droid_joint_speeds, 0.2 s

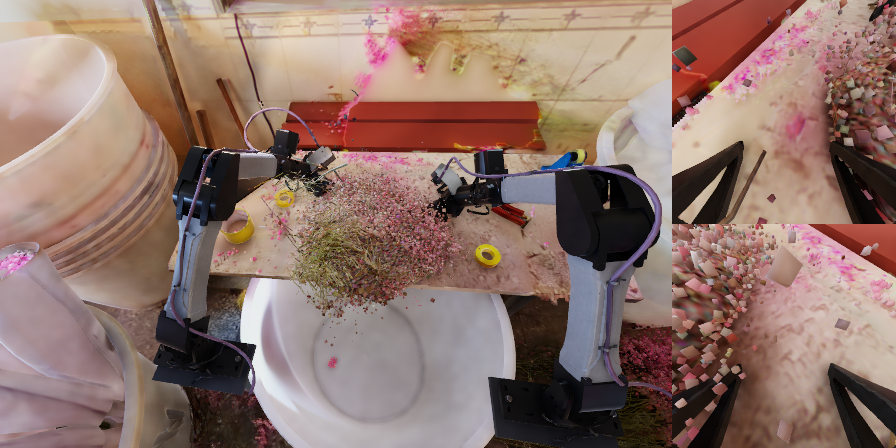R joints 12 133 83 -5 -34 -36, 491 -156 16, 34 65 -68, 87 -50 -5, 87. L joints -10 143 100 -8 36 35, 558 162 15, 40 -67 -63, -86 -52 1, 89. Camera -82 -2 725, 54 14 -83, 14 -99 -7

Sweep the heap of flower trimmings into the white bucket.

[0.13, -0.50, -0.78, 0.20, 0.15, 0.07, 0.01, -0.11, -0.55, -0.87, 0.13, -0.20, 0.00, 0.00]
